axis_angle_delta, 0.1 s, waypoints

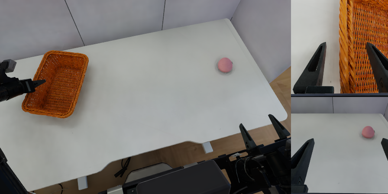R 122 -329 205, 100 3 -2, 3 -100 -2, 97. L 540 360 72, 56 -49 -67, -35 -87 35, 60. Camera 47 39 757, 41 -11 -91, -27 -96 0

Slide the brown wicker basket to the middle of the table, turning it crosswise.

left position: 0.0 0.2 0.0; rotation: 0.60 -0.31 -0.74 0.8; gripper: 2.0
